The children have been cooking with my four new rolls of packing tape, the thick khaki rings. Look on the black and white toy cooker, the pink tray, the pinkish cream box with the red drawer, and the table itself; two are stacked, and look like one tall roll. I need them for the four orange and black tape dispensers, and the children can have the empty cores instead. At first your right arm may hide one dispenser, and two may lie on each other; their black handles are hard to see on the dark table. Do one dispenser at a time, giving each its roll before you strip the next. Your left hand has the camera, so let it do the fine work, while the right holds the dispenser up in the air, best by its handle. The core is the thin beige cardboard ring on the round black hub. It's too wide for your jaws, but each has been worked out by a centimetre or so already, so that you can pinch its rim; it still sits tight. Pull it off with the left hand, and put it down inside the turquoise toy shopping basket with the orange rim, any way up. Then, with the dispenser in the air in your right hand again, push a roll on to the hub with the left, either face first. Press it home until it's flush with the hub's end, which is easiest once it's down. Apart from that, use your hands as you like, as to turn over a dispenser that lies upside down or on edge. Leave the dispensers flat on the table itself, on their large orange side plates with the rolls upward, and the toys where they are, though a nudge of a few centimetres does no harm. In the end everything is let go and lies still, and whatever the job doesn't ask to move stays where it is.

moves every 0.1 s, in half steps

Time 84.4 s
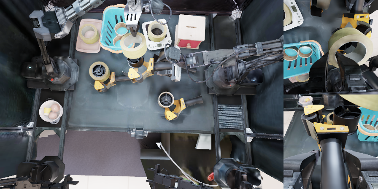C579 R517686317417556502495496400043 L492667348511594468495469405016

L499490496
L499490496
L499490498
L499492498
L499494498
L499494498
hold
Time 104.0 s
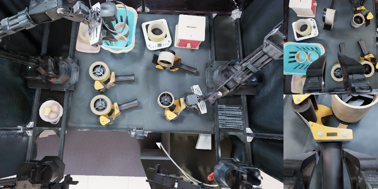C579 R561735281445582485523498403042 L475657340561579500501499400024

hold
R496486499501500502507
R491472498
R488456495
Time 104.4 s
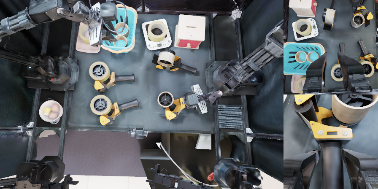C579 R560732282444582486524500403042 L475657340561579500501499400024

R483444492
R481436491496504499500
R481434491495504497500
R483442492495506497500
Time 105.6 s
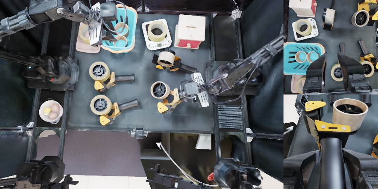C579 R547695290445583492515500401042 L475657340561579500501499400024

R384400616495530503490 L556520502500504515500
R399410618493526506490 L584542496500506523500
R409414617494522510490 L595550491500506525500
R433430592496514509490 L579546485501506520500
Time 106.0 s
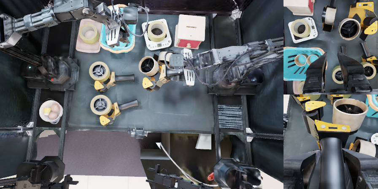C579 R532681312444583500500500400042 L488664340551586499499499400024

R450444569496510509490 L559536487502504514500
R469466531498504507490 L530520490500504508500
R478478510498502507490 L514508490
R485486498 L502500493
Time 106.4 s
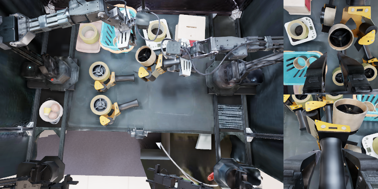C579 R529678318443582501496499400042 L494667340546589498498500400024

R484488496 L502498493
R485488498 L500498494
R485488498 L500498492
R489490497 L500498492
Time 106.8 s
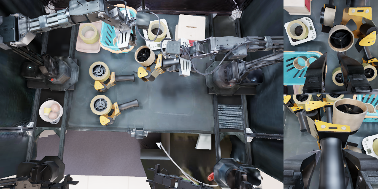C579 R528677318442581501496498400042 L494667340546589498497499400024

R491492498 L500498494
R496496499
hold
hold
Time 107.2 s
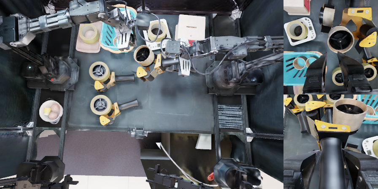C579 R527676318441581501496498400042 L494667339546589498497499400024

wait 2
L519518507500502500500
L537536515498506499500
L544548517496506499500
L540548518
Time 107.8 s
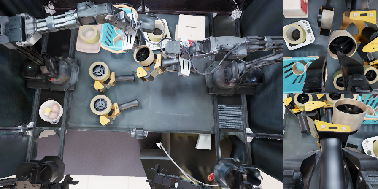C579 R527676318441581501497498400042 L499673339546589495493498400024

L529540517
L524538512
L513524509
L504520507
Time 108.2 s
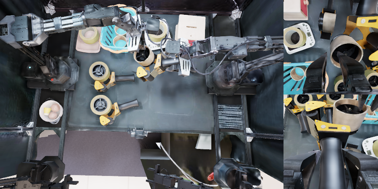C579 R527676318441581501497498400042 L504677340547588495494498400024

L496514507
L495512505
L495512505
L496510507
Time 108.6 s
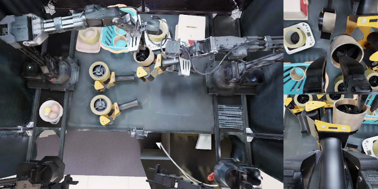C579 R527676318441581501497498400042 L504678340547588495494498400024

L496510507
L497506505
L497504505
hold
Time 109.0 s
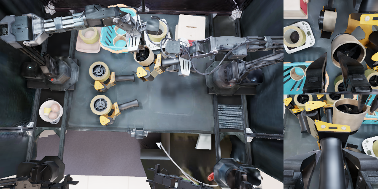C579 R527676318441581501497498400042 L503679341546588495494497400024

hold
hold
L500496500500500500476
L499498498500500500476
L498496501496502499488
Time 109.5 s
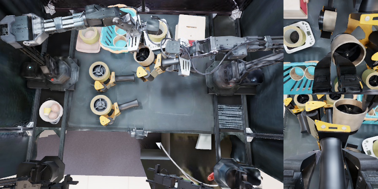C579 R527676318441581501496498400042 L503679341546588495494497400004

L499494502492506500500
L499494504484508500500
L501494504480508501500
L501490502490504501496
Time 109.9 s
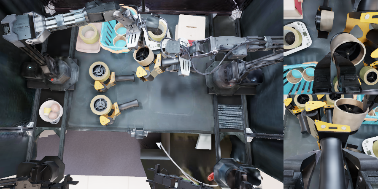C579 R527676318440580501496498400042 L503679341545588485489489401004

L499484502501498498496
L495480497518492497496
L490474494532484498496
L490470492534484495496
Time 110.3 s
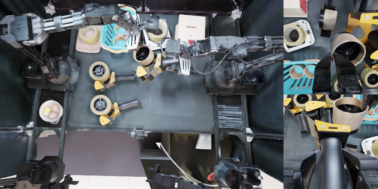C579 R527676318441580501496499400042 L502678341545589497496498400004

L490472492528488497496
L491476498514496496496
L493478498501502498496
L495482503483510498496
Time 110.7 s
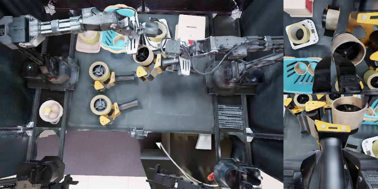C579 R527676318440580501497498400042 L501676340545589503497505400004

L496486509470516498496
L499484511470512498496
L500486506477508500496
R502502501 L497478503494502500496
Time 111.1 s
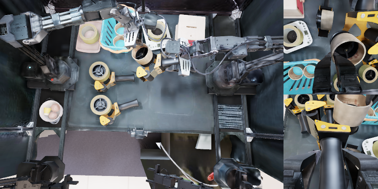C579 R527676318441580501497498400042 L501675342545588487490490401004

L492474502506496498496
L489468499514494496496
L485458498516494498496
L479452497512496497496
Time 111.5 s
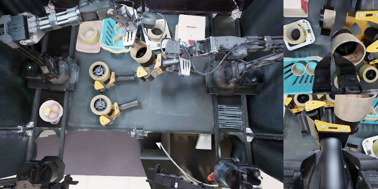C579 R527676318441581501496498400042 L499673342545589492493495400004

L479448497505498497496
L479446499
L482448501
L490460501
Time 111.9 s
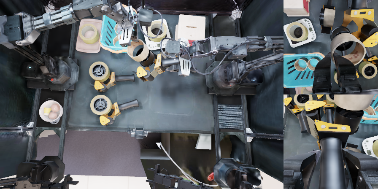C579 R527676318441581501496498400042 L495666342545589494493497400004

L494470502
L500480500
L500480500
L500482500
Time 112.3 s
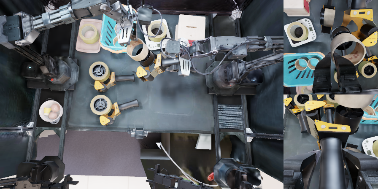C579 R527676318441581501496498400042 L495665342545589494493497400004

L499480498
L500486500
L500492500
hold
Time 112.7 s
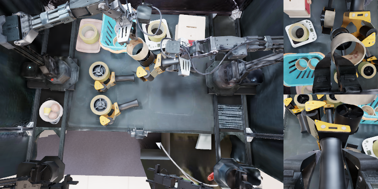C579 R527676318441581501496498400042 L495663342546588495494497400004

hold
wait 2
L484516527498486509496
L471530553494474518496
L444554593491454529496
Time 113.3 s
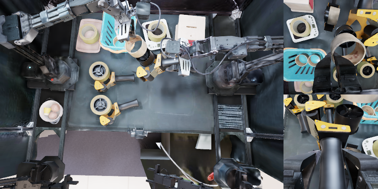C579 R527676318441581501496498400042 L492665347542591498504495400004

L425572615487440539496
L406586620483432544496
L394588617483430546496
L383588604482430548496
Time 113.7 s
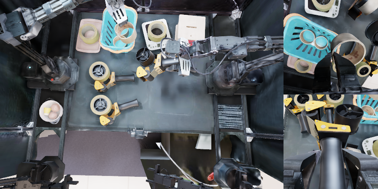C579 R527676318441581501496498400042 L476675368521598503546492412004

L378586594481430546496
L412602559486454535496
L450616530491476521496
L484622502494494510496
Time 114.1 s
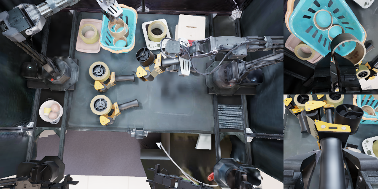C579 R527676318441581501496498400042 L463690379505600500569497428004

L494618493497500505496
L494616493497502505496
L494612493498502507496
L494598493498502507496
